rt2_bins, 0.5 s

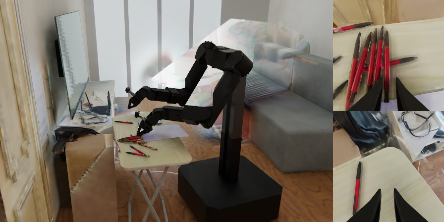R 538 -308 93, 54 -38 -75, -57 -82 1, 19. L 566 26 34, 66 -18 -73, -26 -97 0, 20. Camera 988 1685 803, -32 -88 -34, -94 34 0

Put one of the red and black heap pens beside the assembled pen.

0 128 128 128 128 128 128 205 128 128 128 128 128 128 199
